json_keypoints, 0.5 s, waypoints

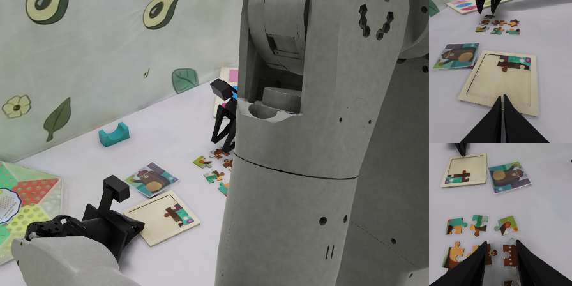R 456 -55 41, 5 74 -67, 99 -14 -8, 38. L 382 206 17, 12 -89 -45, -99 -12 -1, 3. Camera -329 611 823, 61 -51 -61, -64 -77 0
{"right": {"points": [450.0, -143.8, 121.9, 427.6, -51.4, 43.2, 484.4, -59.4, 38.7]}, "left": {"points": [368.1, 312.6, 71.3, 370.6, 204.8, 17.2, 393.7, 207.8, 17.5]}}

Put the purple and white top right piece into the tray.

{"right": {"points": [472.1, -221.5, 111.3, 447.6, -129.4, 32.7, 505.5, -136.5, 28.1]}, "left": {"points": [368.0, 312.5, 71.4, 370.3, 204.8, 17.2, 393.8, 207.7, 17.5]}}
